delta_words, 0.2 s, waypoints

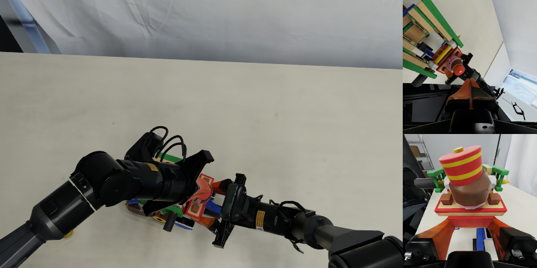R 0 851 267, -88 35 31, 33 1 94, 67. L 0 699 251, 61 76 21, 66 -64 40, 0. Camera 989, 0 89 46, 100 0 0

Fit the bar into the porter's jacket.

R left 2 up 1 tipaway 1 tipleft 1 close 41 L left 9 up 6 near 2 tipnear 1 tipleft 1
